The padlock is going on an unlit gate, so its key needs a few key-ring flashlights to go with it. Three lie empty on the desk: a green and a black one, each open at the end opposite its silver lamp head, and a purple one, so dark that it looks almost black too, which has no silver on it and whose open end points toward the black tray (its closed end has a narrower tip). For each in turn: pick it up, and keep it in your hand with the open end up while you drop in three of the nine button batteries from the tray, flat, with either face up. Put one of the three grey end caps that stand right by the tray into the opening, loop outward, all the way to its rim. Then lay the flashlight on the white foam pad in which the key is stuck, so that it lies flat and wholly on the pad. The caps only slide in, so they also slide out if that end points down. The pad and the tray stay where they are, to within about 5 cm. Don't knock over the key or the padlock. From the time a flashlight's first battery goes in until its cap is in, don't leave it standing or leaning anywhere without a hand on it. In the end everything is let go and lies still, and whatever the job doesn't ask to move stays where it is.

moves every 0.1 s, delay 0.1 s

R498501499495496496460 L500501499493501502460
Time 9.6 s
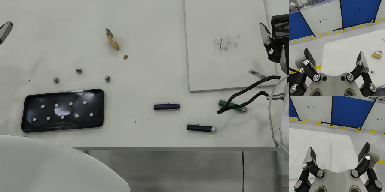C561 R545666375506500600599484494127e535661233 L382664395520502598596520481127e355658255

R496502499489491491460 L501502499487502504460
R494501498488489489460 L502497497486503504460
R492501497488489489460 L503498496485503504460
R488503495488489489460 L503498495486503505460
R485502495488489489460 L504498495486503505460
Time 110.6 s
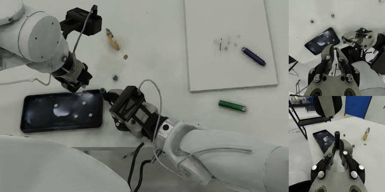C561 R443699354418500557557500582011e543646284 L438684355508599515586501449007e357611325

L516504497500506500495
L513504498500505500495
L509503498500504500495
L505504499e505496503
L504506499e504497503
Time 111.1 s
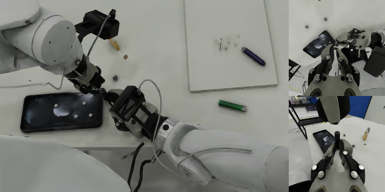C561 R443699354418500557557500582011e543646284 L443686354509599515582501442007e361612326

L503506500
L504507499
L503507498
L502505498
L501502499
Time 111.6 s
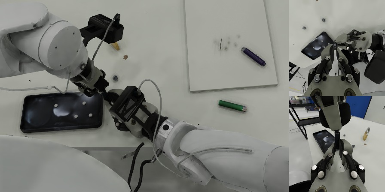C561 R443699354418500557557500582011e543646284 L445689353509599515582501442007e363612327

hold
hold
L501500500500500500514
L501500500500500500513
L501500500500500500510
hold
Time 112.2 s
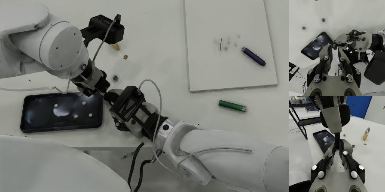C561 R443699354418500557557500582011e543646283 L445689353509599515581501442018e363612327

hold
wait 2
L500496500
L500492500
L487495502500504500500
L475499503500509499500
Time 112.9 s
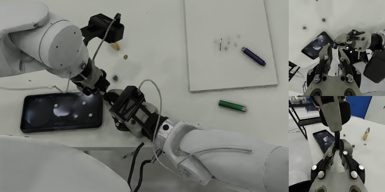C561 R443699354418500557557500582011e543646283 L444688353509599514581501441018e362611327

L465507505500511500500
L464511506500512501500
L466512505500511501500
L467514505500510500500
L466516504500511500500
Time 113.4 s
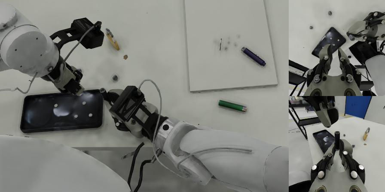C561 R443699354418500557557500582011e543646283 L430692356512598512566501425018e350609322

L464519504500510501500
L477512503500505501500
L480514502499506500500
L480516503500510499500
L475519503500508501500
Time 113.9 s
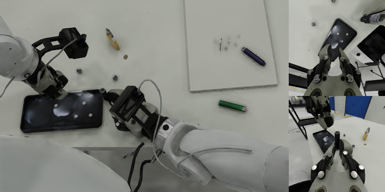C561 R443699354418500557557500582011e543646283 L418699358515598510553501415018e343609317

L481515501500506501500
L489509501499504500500e496506495
L492509501e498507496
L495510501500501500500
L495510500
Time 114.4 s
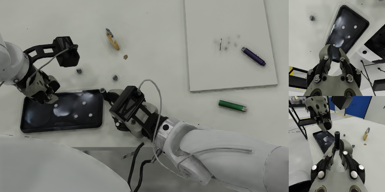C561 R443699354418500557557500582011e543646283 L411706360515598509545501411018e341611315

L496508499500502500500
L497508500
L497508500500502500500
L497507499
L497506499
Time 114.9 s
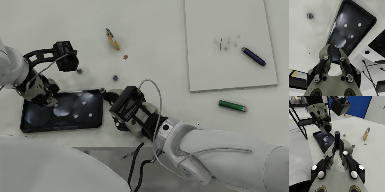C561 R443699354418500557557500582011e543646283 L409710360515598509543501410018e341612314

L498504500
L499502500
hold
hold
L500509499499501500500
L500517498
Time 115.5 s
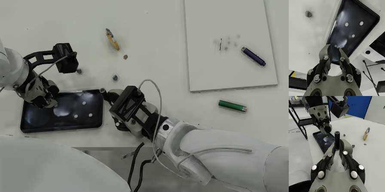C561 R443699354418500557557500582011e543646283 L409711360515598509543501409018e341612314

L499516498
L500510498
L500504500
hold
L500500500500500500482
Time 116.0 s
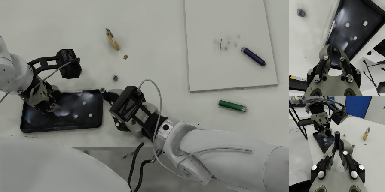C561 R443699354418500557557500582011e543646283 L408716359515599508542501409018e343615315

L500500500500500500482
L500500500500500500492
L500500500500500500494
L500500500500500500494
L500500500500500500494
L500496500
L500493500
L500486500
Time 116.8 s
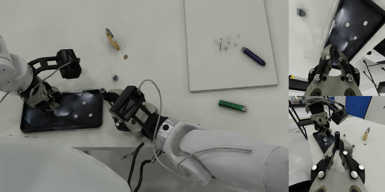C561 R443699354418500557557500582011e543646283 L408716359515599508542501409007e343614315

L500480501
L504468502
L507458501501498500494
L519451501501491499494
L528450499501485499494
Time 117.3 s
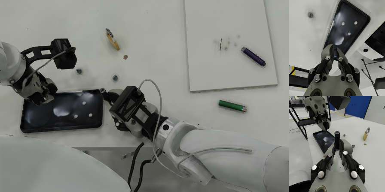C561 R443699354418500557557500582011e543646283 L410703358514599508545500411007e341610315

L540456497501483499494e512501511
L548463495501483499494e522504517
L548477492500486499494
L542486493500488499494
L536490495500489499494
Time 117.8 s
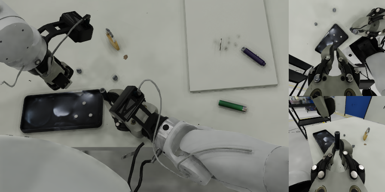C561 R443699354418500557557500582011e543646283 L428686356511599513570501429007e348609320

L530496496500491499494
L525501496500493500494
L520503497500494500494
L516503497500495500494
L511502498500496500494e510497506
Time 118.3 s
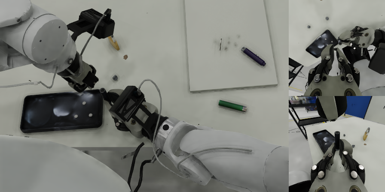C561 R443699354418500557557500582011e543646283 L441685354509599514580501440007e359612325

L507504499e507496504
L504505501
L503506500
L504506499
L504507499
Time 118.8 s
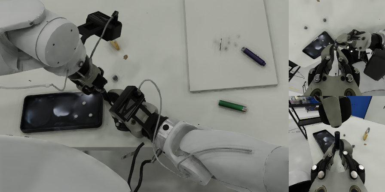C561 R443699354418500557557500582011e543646283 L444687354509598515582501442007e362612327

L503506499
L501503499
hold
hold
hold
L500500501
L500501501
L500501500
L499500500
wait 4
L500500500500501500514
L500500499500501500512
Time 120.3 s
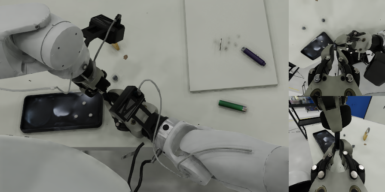C561 R443699354418500557557500582011e543646283 L445689354509599515582501442008e363613327

L500500500500500500510
hold
hold
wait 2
L500496500
L500492500
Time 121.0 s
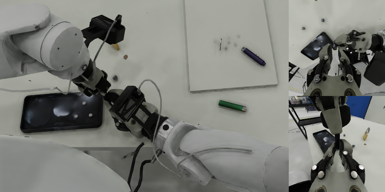C561 R443699354418500557557500582011e543646283 L445689353509599515581501442018e363613327

L496493505499506501500
L492496510499513501500
L486502517499516503500
L483505518498517504500
L482508521498518504510
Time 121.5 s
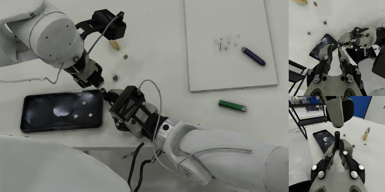C561 R443699354418500557557500582011e543646283 L441688358509599510566502425018e362609327

L481509523499518503510
L478512525499518503506
L478514525499518503500e505492504
L478516525499518504500e508494504
L479515524499519504500
